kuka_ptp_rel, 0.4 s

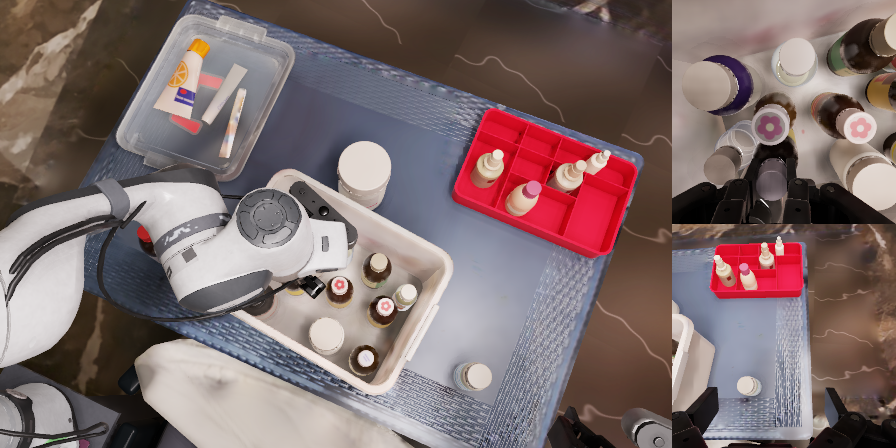R joints -5 -63 -7 -161 -1 126 -9, 351 -409 395, 48 1 -88, -2 -100 -2, 88. L joints -27 7 -11 -133 3 141 -21, 411 30 139, 1 0 -100, -34 -94 0, 25. Camera 276 -107 1113, 24 10 -97, 40 -92 0

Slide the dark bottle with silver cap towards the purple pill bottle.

L: PTP_REL {A1 0.71, A2 1.54, A3 0.65, A4 1.93, A5 0.73, A6 -0.26, A7 0.97}
L: GRIP(0.0)
